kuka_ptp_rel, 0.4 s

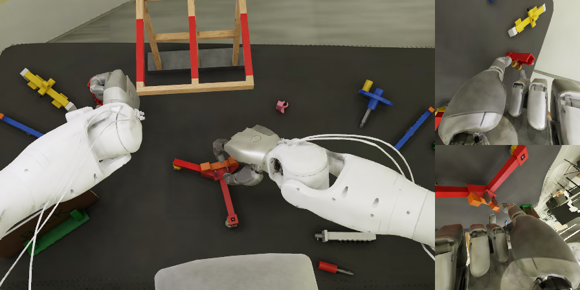R joints 86 -37 -16 99 -82 4 -16, 426 26 113, -11 38 -92, -96 -29 -1, 25, tips -49 -74 197, -45 -105 196, -28 -73 100, -8 -77 94, 10 -85 84. L joints 95 -44 -28 83 -133 29 -20, 583 303 109, 35 68 -64, 92 -37 11, 33, tips -51 71 195, -49 113 193, -28 77 99, -7 79 94, 11 85 83. Camera 170 35 1015, 32 1 -95, 2 -100 0

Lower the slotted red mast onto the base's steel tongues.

R: PTP_REL {A1 -0.15, A2 -0.94, A3 -0.16, A4 0.98, A5 -0.17, A6 -0.41, A7 -0.37}
R: GRIP(28.3)
L: PTP_REL {A1 -1.17, A2 13.24, A3 -4.36, A4 -14.62, A5 3.02, A6 7.17, A7 1.31}
L: GRIP(36.2)
